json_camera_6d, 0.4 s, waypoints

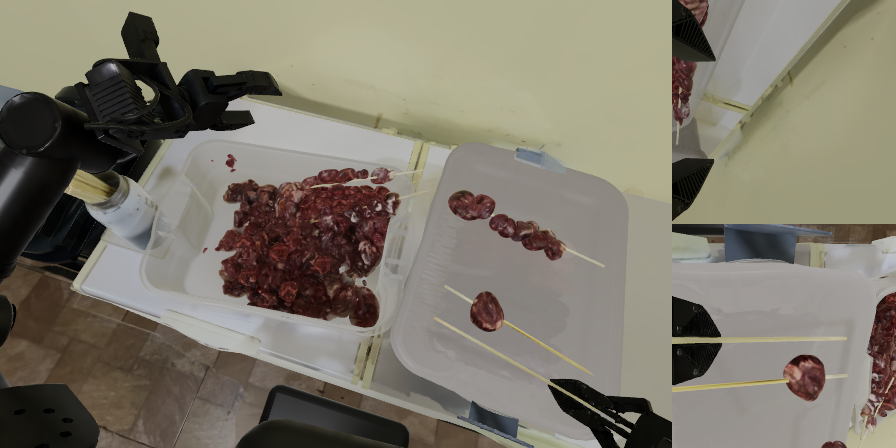R 374 275 599, -42 -19 89, 47 -88 4, 4. L -126 -217 648, 60 -23 76, 68 -36 -64, 84. Camera 862, 0 -43 -90
{"right": {"position": [0.374, 0.275, 0.599], "rotation": [-0.775, -0.437, -0.457, 0.474, -0.880, 0.036], "gripper": 0.004}, "left": {"position": [-0.126, -0.217, 0.648], "rotation": [-0.422, -0.905, 0.055, 0.679, -0.355, -0.643], "gripper": 0.084}}

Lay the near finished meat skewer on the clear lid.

{"right": {"position": [0.376, 0.253, 0.546], "rotation": [-0.776, -0.428, -0.464, 0.473, -0.881, 0.020], "gripper": 0.052}, "left": {"position": [-0.126, -0.217, 0.648], "rotation": [-0.421, -0.906, 0.054, 0.679, -0.354, -0.644], "gripper": 0.085}}
